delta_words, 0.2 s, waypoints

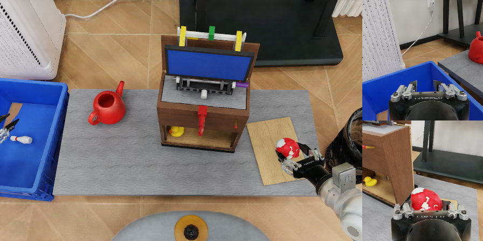R 306 881 330, -28 58 77, 94 -1 35, 63. L -569 984 474, 39 42 82, 88 10 -46, 37. Camera 1233, 0 90 43, 100 0 0

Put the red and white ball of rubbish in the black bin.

R right 38 up 7 away 9 tipaway 1 cw 1 close 39 L right 0 tipaway 0 open 1
